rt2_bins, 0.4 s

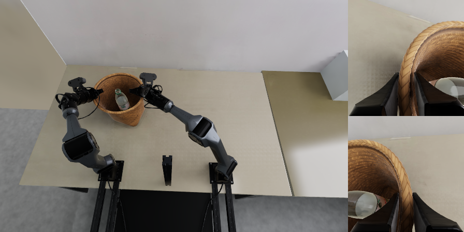R 389 143 230, 64 35 -69, 19 -93 -31, 16. L 360 400 224, 71 -8 -70, 20 -93 31, 20. Camera -197 -28 1050, 47 0 -89, 3 -100 2

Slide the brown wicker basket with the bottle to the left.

0 128 128 129 128 126 128 112 128 128 129 128 128 128 103
